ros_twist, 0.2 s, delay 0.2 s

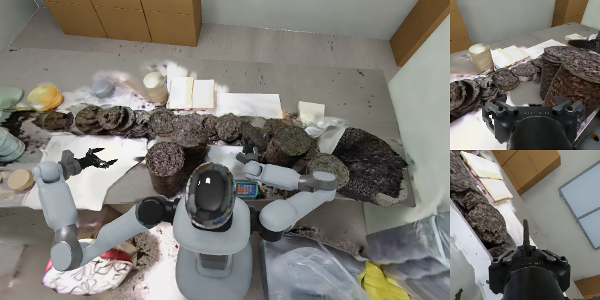R 576 -130 269, 92 9 -38, 37 -51 77, 10. L 299 573 426, 68 -42 -60, -51 -86 1, 102. Camera -192 -43 1540, 46 3 -89, 11 -99 2

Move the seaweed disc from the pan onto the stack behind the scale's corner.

right_twist: {linear: {x: 0.129, y: 0.008, z: -0.052}, angular: {x: 0.04, y: 0.15, z: -0.37}}
right_gripper: {position: 0.008}
left_twist: {linear: {x: 0.000, y: 0.000, z: 0.000}, angular: {x: 0.00, y: 0.00, z: 0.00}}
left_gripper: {position: 0.102}
